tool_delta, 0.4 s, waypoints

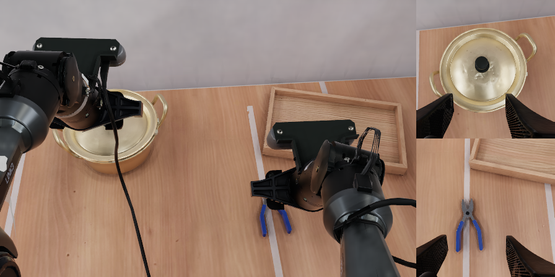R 137 610 367, -4 90 44, 100 3 4, 66. L -172 541 459, 1 87 49, 100 0 -2, 56. Camera 713, 0 79 61, 100 0 0

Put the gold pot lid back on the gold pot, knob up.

done
